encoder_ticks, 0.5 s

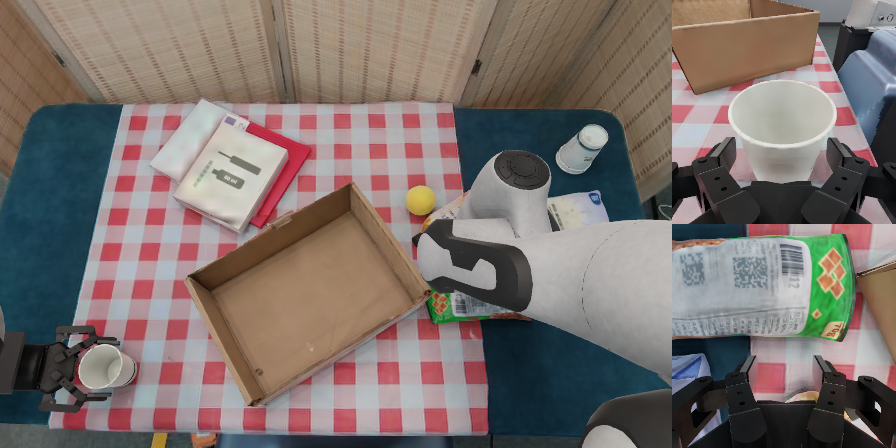R joints -9 19 7 -135 -5 153 136, 508 -262 50, -1 0 -100, -3 100 0, 50. L joints 9 39 40 -131 -55 87 137, 295 379 41, 3 -90 -43, -100 -3 -1, 80. Camera 217 -30 869, 40 1 -92, 1 -100 -1
1950,2262,2126,510,1989,3787,3591,50,2145,2494,2501,559,1428,3033,3603,80

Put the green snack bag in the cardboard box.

1960,2310,2113,517,1977,3837,3602,50,2068,2291,2598,488,1529,3052,3481,80
